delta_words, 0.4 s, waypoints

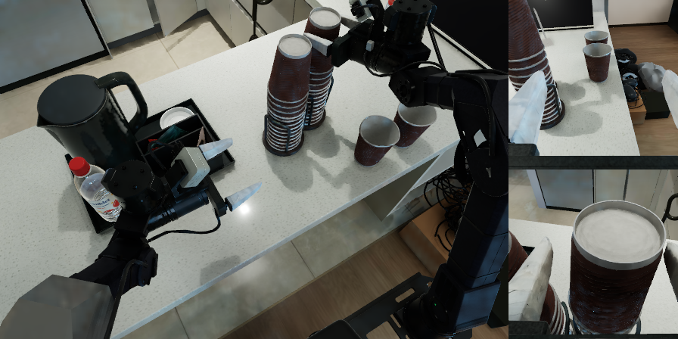R 140 452 582, -67 18 72, 74 1 68, 79. L -23 483 287, 87 0 50, 50 7 -86, 84. Camera 736, 0 87 50, 100 0 0

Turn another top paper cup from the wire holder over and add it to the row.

R left 4 away 7 tipaway 0 close 9 L right 0 tipaway 0 open 2
